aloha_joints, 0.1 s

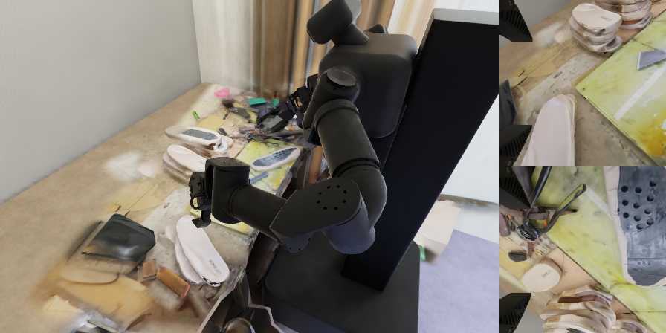R joints 32 -64 9 -131 67 6 34, 382 -224 96, 67 27 -69, 38 68 63, 108. L joints 73 60 52 -131 -47 -15 -30, 344 367 151, 66 -22 -72, -47 63 -62, 108. Camera -112 839 806, 36 -69 -63, -89 -46 0
[1.270, 1.045, 0.909, -2.285, -0.822, -0.262, -0.521, 1.00, 0.567, -1.125, 0.165, -2.282, 1.175, 0.096, 0.589, 1.00]

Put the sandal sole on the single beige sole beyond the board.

[1.319, 1.068, 1.011, -2.245, -0.955, -0.456, -0.497, 1.00, 0.533, -1.222, 0.205, -2.319, 1.285, 0.001, 0.633, 1.00]
